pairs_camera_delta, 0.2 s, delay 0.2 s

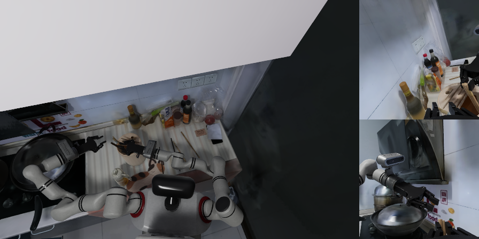R -326 142 1034, -97 -22 10, 24 -85 48, 12. L -425 113 1023, 66 -37 65, 54 84 -7, 25. Camera 1251, 2 -51 -86

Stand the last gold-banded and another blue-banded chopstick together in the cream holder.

R: position x=+1 y=-1 z=+0 rotation rx=+0.5 ry=+0.4 rz=-0.3 grip=+14 | L: position x=+0 y=+0 z=+0 grip=+1
